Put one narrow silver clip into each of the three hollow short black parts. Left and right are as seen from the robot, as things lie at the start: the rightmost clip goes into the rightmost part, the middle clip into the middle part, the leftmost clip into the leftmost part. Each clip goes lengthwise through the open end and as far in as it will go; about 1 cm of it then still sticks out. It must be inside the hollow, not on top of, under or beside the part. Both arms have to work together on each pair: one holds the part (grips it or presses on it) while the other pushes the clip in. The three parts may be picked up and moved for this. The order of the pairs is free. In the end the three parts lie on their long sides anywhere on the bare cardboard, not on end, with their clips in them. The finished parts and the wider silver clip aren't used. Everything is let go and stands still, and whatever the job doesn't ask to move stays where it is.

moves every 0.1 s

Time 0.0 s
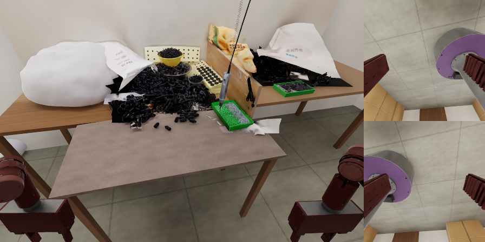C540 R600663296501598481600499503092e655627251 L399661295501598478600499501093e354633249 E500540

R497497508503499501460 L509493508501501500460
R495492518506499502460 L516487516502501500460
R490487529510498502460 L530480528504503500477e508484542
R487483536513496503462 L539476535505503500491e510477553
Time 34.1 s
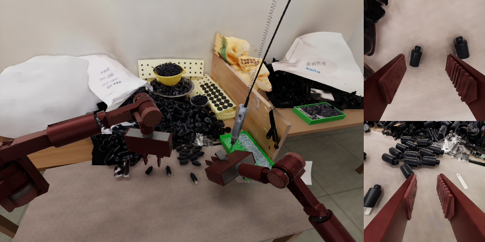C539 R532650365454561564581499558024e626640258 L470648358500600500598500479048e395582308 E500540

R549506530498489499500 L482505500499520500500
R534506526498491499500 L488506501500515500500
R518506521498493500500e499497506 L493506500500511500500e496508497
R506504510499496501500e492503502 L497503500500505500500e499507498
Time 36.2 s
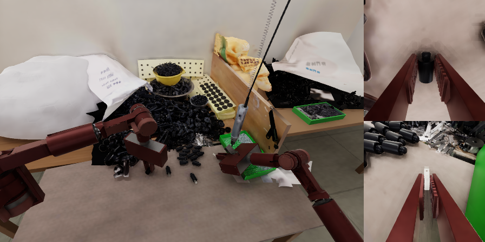C539 R542658377447562557573500568006e626640258 L467658359500600500590500457020e393588306 E500540

R500502499500500500494 L500500500500500500494
R500501499500500500494 L500500500500500500494
L500500500500500500494
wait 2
L500500500500500500504
hold
R501489495 L505491498500498500490
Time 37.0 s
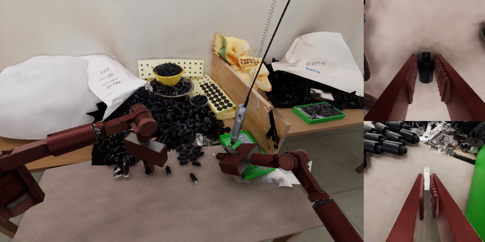C539 R542658376447562557573500568006e626641258 L467658358500600500591500458020e393587306 E500540

R501477489500501500494 L511482496500496500490
R490477470500507500494 L523482492500486500504
R479482454500511500494 L532485489500476500500
R470491448501510499494 L536490487500474500500
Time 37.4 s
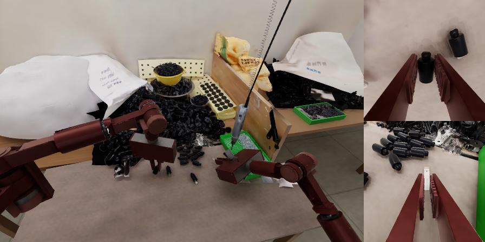C539 R537651362454563562580500559006e624644252 L477652355499600500599501483019e400585308 E500540

R466495449501509499494 L536495487500474500500
R462498449501508500494 L535499487500474500500
R460500451500507500494 L535502487500474500500
R458504452500507500494 L535507487500474500500
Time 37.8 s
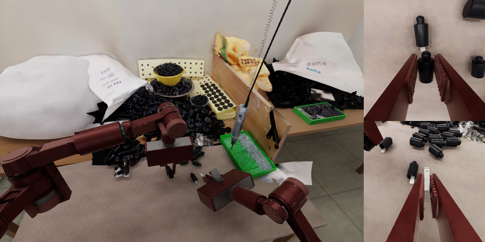C539 R521651341462563568587499549006e612650242 L491652349500600500597500524019e412586308 E500540

R458506456501507501494 L534511487500474500500e530512494
R466510470500504500494 L525515490499483500500e522512494
R475512485 L516517493499493499500
R486507501 L506512498
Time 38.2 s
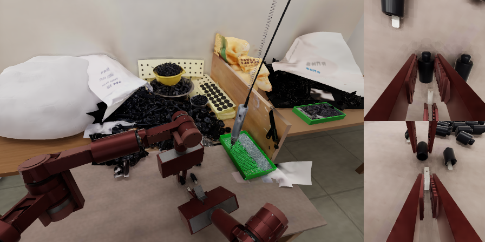C539 R509655330466564569590499544006e601653236 L500657346500600499589500545019e420590306 E500540

R490501509 L501507499
R496499508 L500503500
R499498503
hold
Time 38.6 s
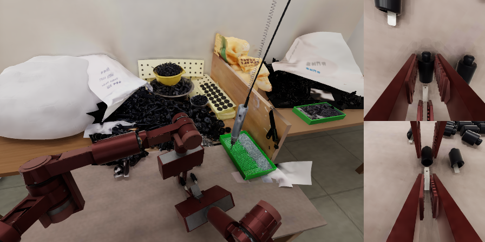C539 R507655332466564569590500544006e599653237 L500658346500600499589500545019e420590305 E500540

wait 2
R499500501
R499500502
R498500504
R497500507
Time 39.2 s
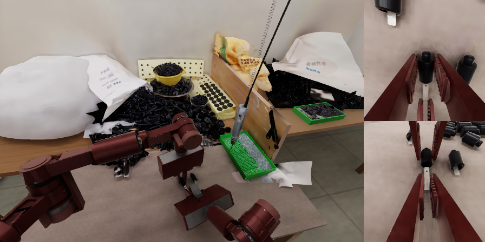C539 R507655333466564569590500544006e598653237 L500658346500600499589500545019e420590305 E500540

R497500507
R497500507
R496500508
R495500509
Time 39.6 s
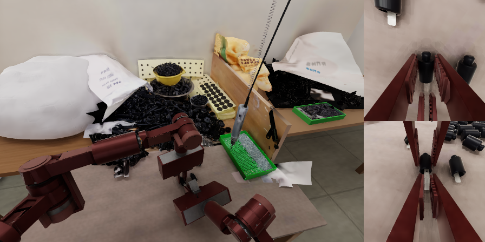C539 R505655336466564569590500544006e597653240 L500658346500600499589500545019e420590305 E500540

R496499505
R499499502
hold
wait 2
R498502503
